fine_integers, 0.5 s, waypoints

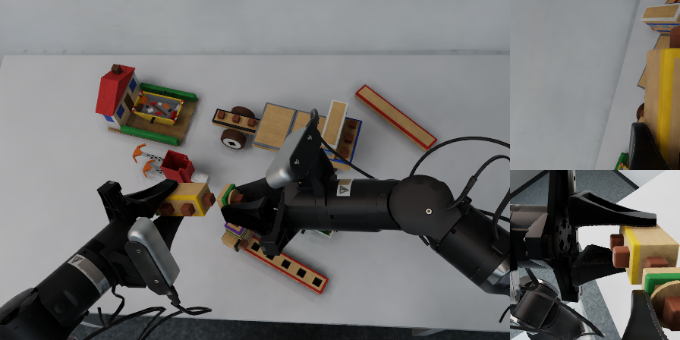R 197 48 321, 16 91 -39, 84 -33 -43, 30. L 214 136 291, 77 -54 -34, -53 -24 -81, 31. Camera 1 -6 849, 41 6 -91, 1 -100 -6
19670,4804,32083,-18544,-9067,-8013,3014,21398,13626,29145,-16188,17568,-16304,3117

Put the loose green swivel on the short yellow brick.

19667,5004,32283,-18418,-8995,-8212,0,21201,13423,29345,-16270,17587,-16434,0
